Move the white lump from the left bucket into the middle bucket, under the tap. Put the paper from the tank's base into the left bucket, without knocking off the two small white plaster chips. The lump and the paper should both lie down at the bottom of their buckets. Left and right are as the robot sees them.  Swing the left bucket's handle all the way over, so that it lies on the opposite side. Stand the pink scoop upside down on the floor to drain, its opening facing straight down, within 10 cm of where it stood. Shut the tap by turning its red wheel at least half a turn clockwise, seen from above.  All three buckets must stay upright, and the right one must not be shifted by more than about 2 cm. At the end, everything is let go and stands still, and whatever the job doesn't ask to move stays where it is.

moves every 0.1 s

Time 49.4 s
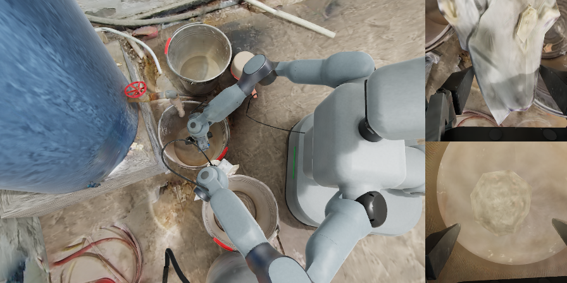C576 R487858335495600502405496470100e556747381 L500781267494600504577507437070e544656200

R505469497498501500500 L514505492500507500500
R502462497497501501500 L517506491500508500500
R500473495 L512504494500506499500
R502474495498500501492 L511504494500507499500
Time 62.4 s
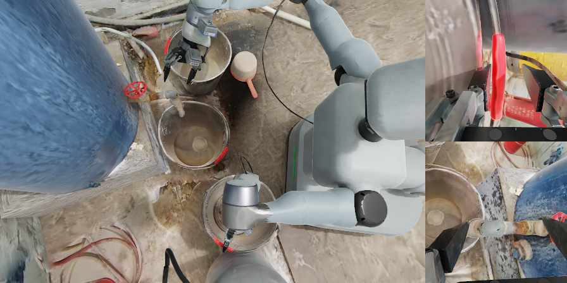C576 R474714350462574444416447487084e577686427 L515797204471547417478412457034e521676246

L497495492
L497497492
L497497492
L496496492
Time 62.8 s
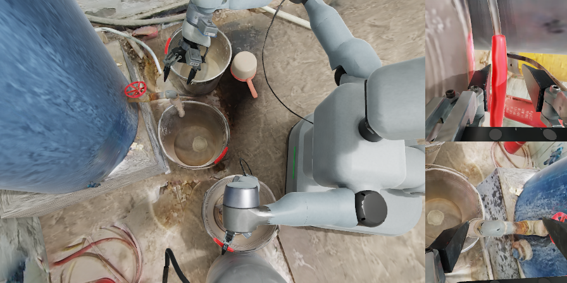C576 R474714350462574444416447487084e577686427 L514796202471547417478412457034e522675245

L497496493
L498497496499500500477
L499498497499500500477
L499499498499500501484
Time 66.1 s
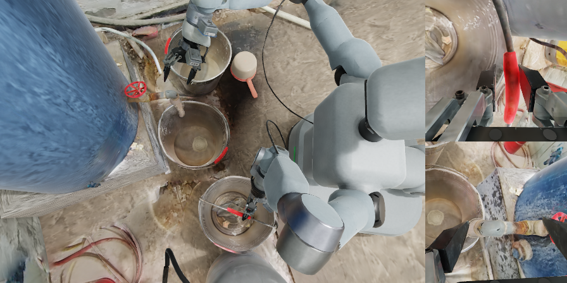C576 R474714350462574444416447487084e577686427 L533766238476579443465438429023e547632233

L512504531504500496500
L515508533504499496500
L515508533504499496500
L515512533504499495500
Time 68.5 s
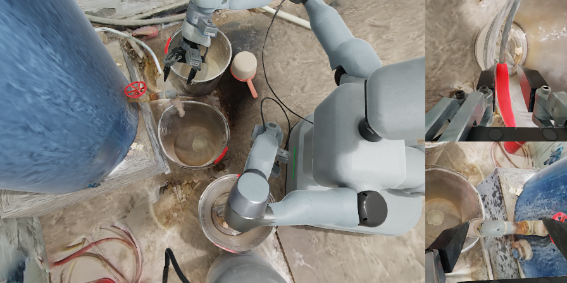C576 R474714350462574444416447487084e577686427 L550797273497590457459460418023e523668247

L503501502
L502501502
L502501502
L502501502
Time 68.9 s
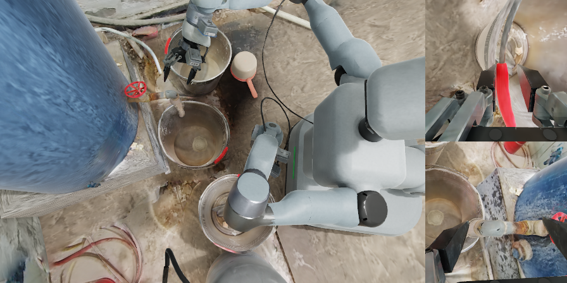C576 R474714350462574444416447487084e577686427 L550797274497590457459460418023e523668247

L502501502
L502500501
hold
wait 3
L500500500500500499511
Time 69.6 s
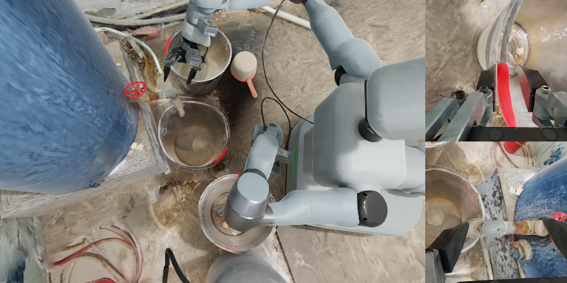C576 R474714350462574444416447487084e577686427 L551797274498591458458461418024e523669247

L500500500500500499511
L499500501500499500508
hold
hold
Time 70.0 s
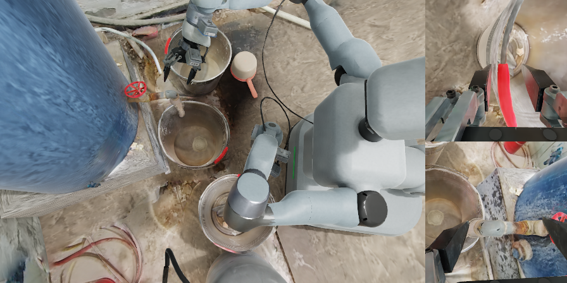C576 R474714350462574444416447487084e577686427 L551797274498591458459461418033e523669247

hold
hold
L500499500500500500512
L500498501500500500512
L500488505500500500516
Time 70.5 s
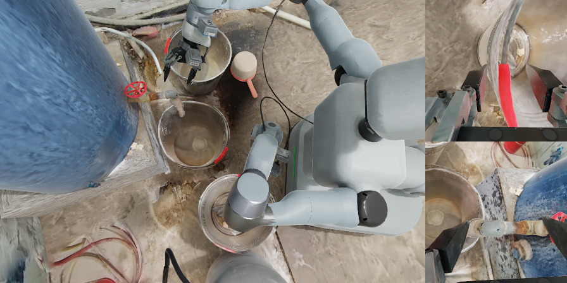C576 R474714350462574444416447487084e577686427 L551796274499591458459461418045e523668246

L500480509500500500510
L497475507501501501514
L496474502501501501509
L494470488500500501512
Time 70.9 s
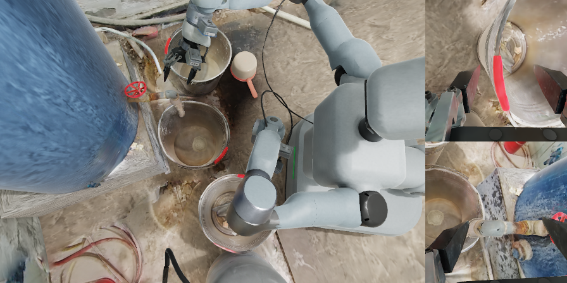C576 R474714350462574444416447487084e577686427 L550786276498591458459461418061e526661243

L491467477500500501508
L490465471500500500511e527457467
L490464470500501500508e534452470
L488464468500500502511
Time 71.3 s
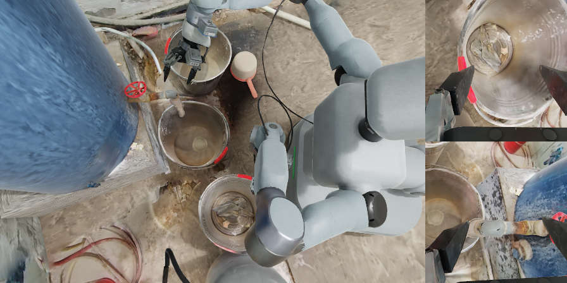C576 R474714350462574444416447487084e577686427 L546772265499591458458462418073e536647230

L490465468500499501508
L495479481499500501505e526476483
L498494495e513484503
L500499497
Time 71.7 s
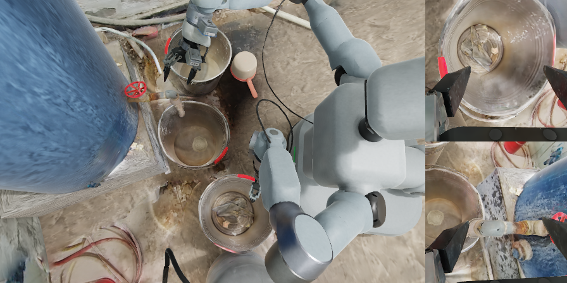C576 R474714350462574444416447487084e577686427 L544765259498591458459461418079e544639222

hold
hold
R501500498e501499500
R501501493498499499500e500498500
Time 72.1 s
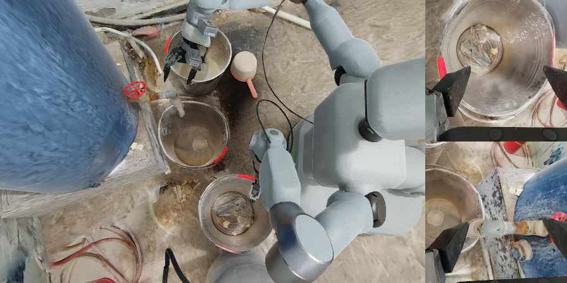C576 R474714349463574444416447487084e577686427 L544765258498591458459461418079e544639222

R502501486495499497500e499495499
R501502481492500496500e498492498
R501501478491501495500e498489497
R500502477490502493500e497487496
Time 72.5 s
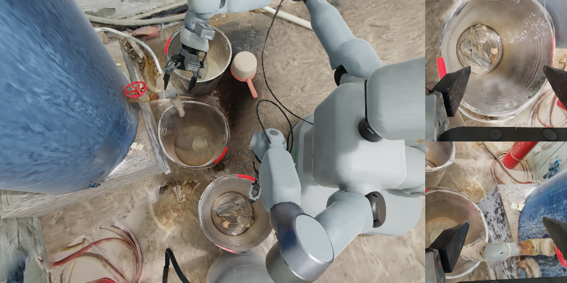C576 R474714340467568434413452494084e577683427 L544765258498591458459461418079e544639222

R497501476488504492500e496485495
R493502480487506491500e497484495
R489501485487508490500e498482495
R484500491487511490500e499481494
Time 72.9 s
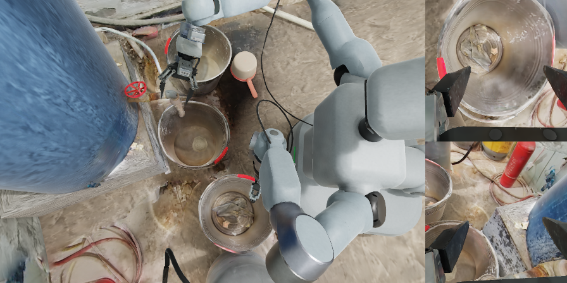C576 R471713331468557424407465512084e576676424 L544765258498591458459461418079e544639222

R480500498488513491500e500480495
R476502506488515491500e501480494
R472502513489517491500e501480494
R470503522491518491500e501481494
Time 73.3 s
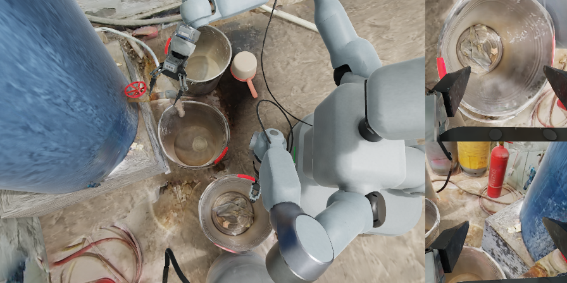C576 R461712333457546422410482539084e576668422 L544765258498591458459461418079e544639222

R470503527492518492500e502482494
R470503532493518493500e503483495
R473504533494517494500e503485495
R476503533495516496500e503486496
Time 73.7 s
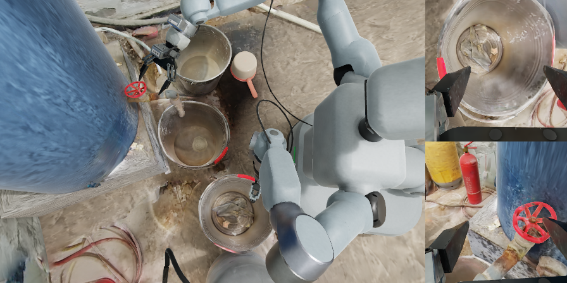C576 R449713346442542430422496562084e577662420 L544765258498591458459461418079e544639222

R482503529496513497500e503489496
R487502523498509497500e502492497
R492501514499505498500e501495498
R497499505e501497499
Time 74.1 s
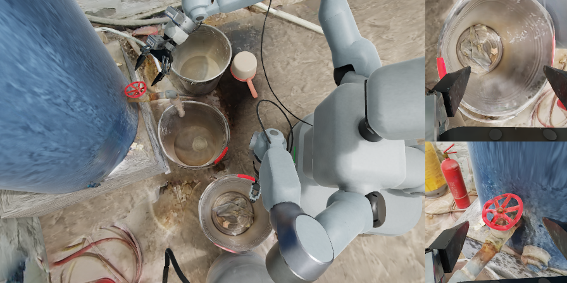C576 R445713354436542435429501571084e577659419 L544765258498591458459461418079e544639222

hold
hold
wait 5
R494506493
R488512485500501501500
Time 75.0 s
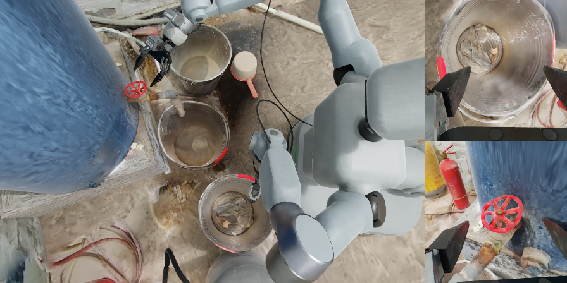C576 R443714352435542436430500571084e576659418 L544765258498591458459461418079e544639222

R492511489
R494509491
R491508490
R492508491
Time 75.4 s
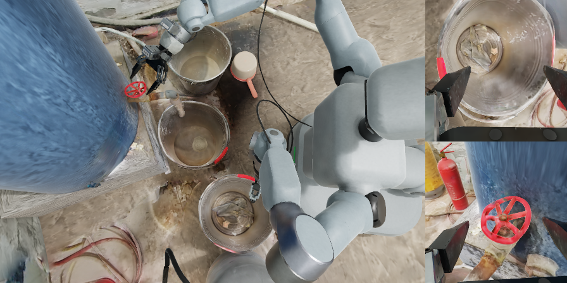C576 R440718347435542436430500571084e571660415 L544765258498591458459461418079e544639222

R492506494
R492504495
R494505494
R496503498
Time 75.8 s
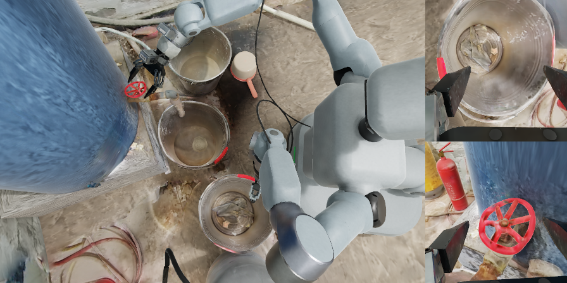C576 R438720345435542436430500571084e568661414 L544765258498591458459461418079e544639222

R496503498
R495503497
R495504496
R494503496
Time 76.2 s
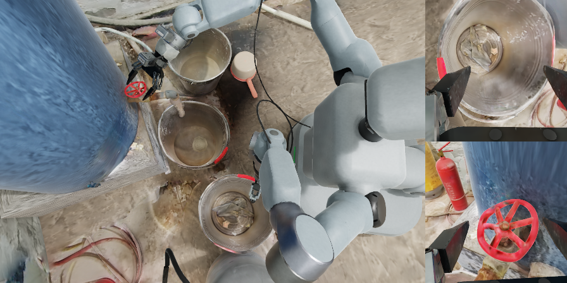C576 R436721343435542436430500571084e567661413 L544765258498591458459461418079e544639222

R496502498
R498501500500500500460
R499501501500500500460
R499501501500500500460
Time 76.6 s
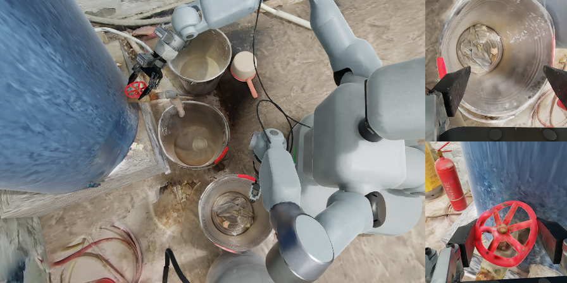C576 R435721343435542436430500571062e566661412 L544765258498591458459461418079e544639222

R500501500500500500460
R500501500500500500460
R500501500500500500460
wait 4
R500501500501502499490
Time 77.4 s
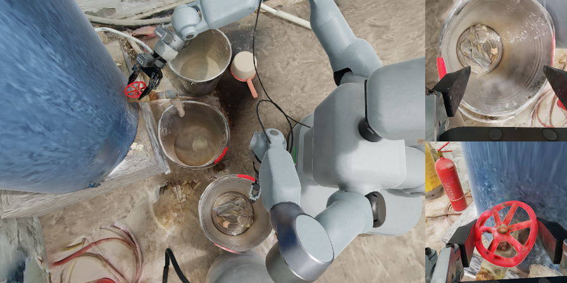C576 R435721343435542437430500572062e566661412 L544765258498591458459461418079e544639222

R500501500501505499490
R499501501500508500490
R500501502500510500490
R500501502501510499490
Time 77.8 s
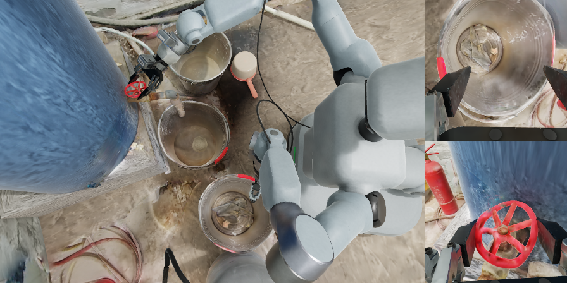C576 R434721343428542445439500579060e568660413 L544765258498591458459461418079e544639222

R500501502501510499490
R500500502500511499490
R501500502500511499490
R501500502501510500490
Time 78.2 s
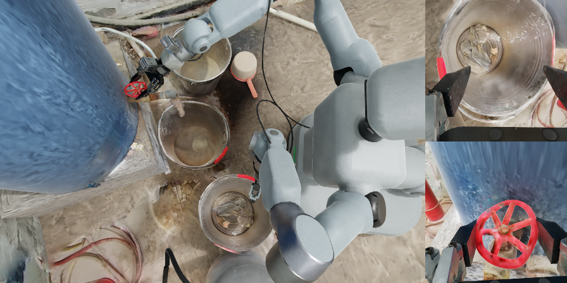C576 R434721344421543457453501588058e569658413 L544765258498591458459461418079e544639222

R501500502501510500490
R501500502501510499490
R501500502501510499490
R501500502500510499490
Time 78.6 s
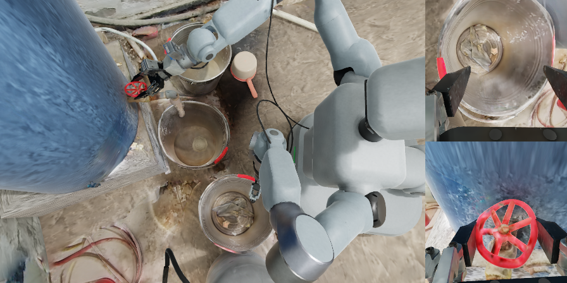C576 R434721345415544470466500594058e569656411 L544765258498591458459461418079e544639222

R501500502500510499490
R501500502500510499490
R501500502501510500490
R501500502501511500490
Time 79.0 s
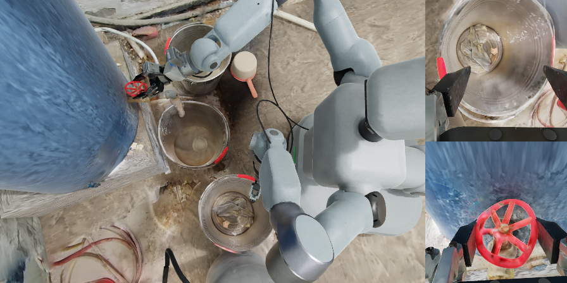C576 R434721345412545483482500598058e567654409 L544765258498591458459461418079e544639222

R501500502501511499490
R501500502500511499490
R501500502500511499490
R502500502500512499490
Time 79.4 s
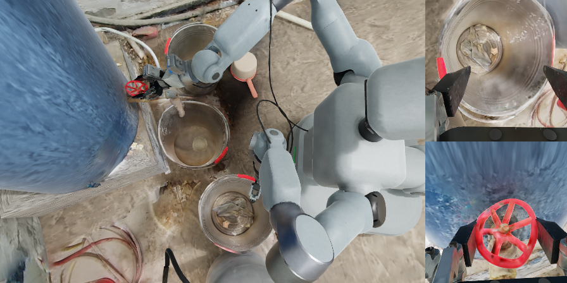C576 R433721346411546499498500600058e563652404 L544765258498591458459461418079e544639222

R502500502500513500490
R502500502500513499490
R502500502500513499490
R502500502500514499490
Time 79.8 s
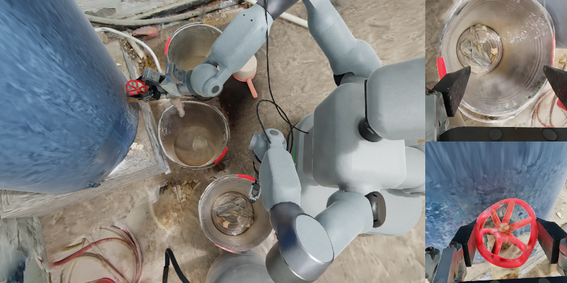C576 R434721348413547516518501598058e558651396 L544765258498591458459461418079e544639222

R502500503500515499490
R502500503500515499490
R503500502500516499490
R503500503500517499490
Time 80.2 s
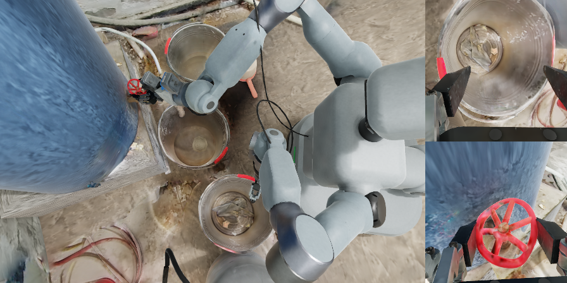C576 R434722349419547535540501592058e551652386 L544765258498591458459461418079e544639222

R503500502500517499490e481515479
R503500502500517498490e481519480
R503500502499517498490
R503500502499517499490
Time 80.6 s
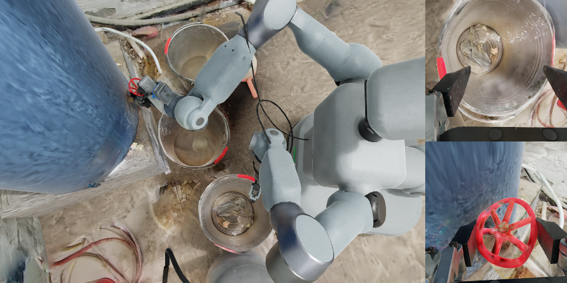C576 R435722350431549554561500579058e544656376 L544765258498591458459461418079e544639222

R503500502499517499490
R502500501499510500528
R500500500500503500528e497507498
R500500500500500500524e498505503
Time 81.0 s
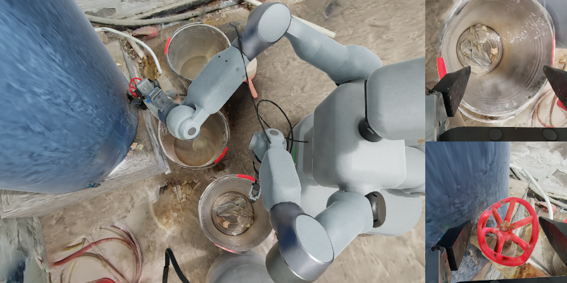C576 R435722350438549561570500571080e541659370 L544765258498591458459461418079e544639222

R501501501499500499508
hold
hold
hold
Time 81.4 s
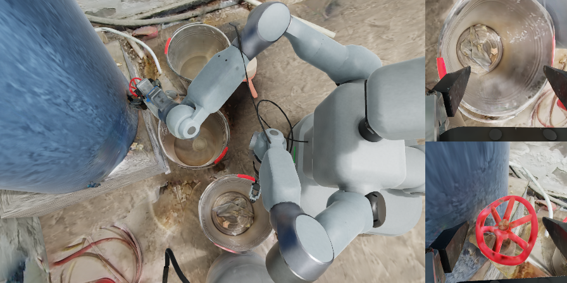C576 R436722350438550561570500571084e542659371 L544765258498591458459461418079e544639222

hold
R507493493500496501510
R515487486501492501510
R517487486501486501507
R514491489500482501500
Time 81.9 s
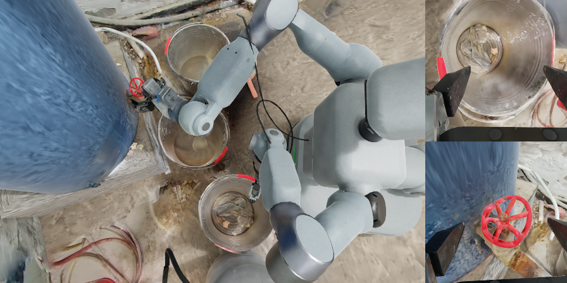C576 R440717346429548551559501581093e546655378 L544765258498591458459461418079e544639222

R511497497501481500500
R507501499501481500500
R505504502501482500500
R504503503501482500500
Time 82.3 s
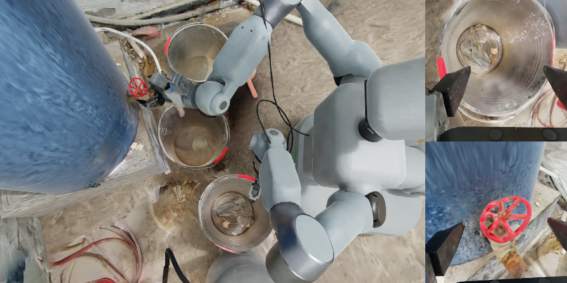C576 R442716346417547530534500594093e555653394 L544765258498591458459461418079e544639222

R504503503500481500500
R503502504500481501500
R503503504500482501500
R503503504500482500500
